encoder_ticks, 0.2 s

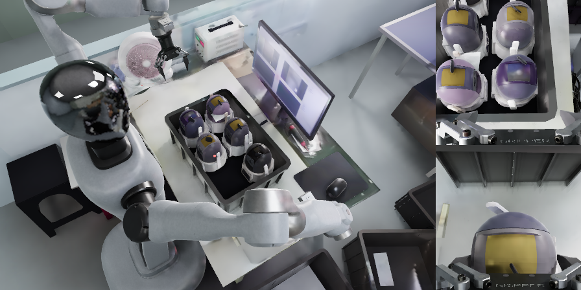R joints -114 -58 26 86 70 24 -49, 449 -342 203, -3 37 -93, 100 7 -1, 102. L joints 64 51 -12 -105 -70 -6 72, 334 342 408, 2 -37 -93, -100 -5 0, 101. Camera 32 -534 1346, 26 45 -85, 87 -49 0
753,1386,2346,3025,2840,2318,1495,102,2782,2634,1909,852,1256,1982,2867,101

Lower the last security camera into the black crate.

844,1372,2340,3055,2868,2298,1436,61,2782,2634,1909,852,1256,1982,2867,102
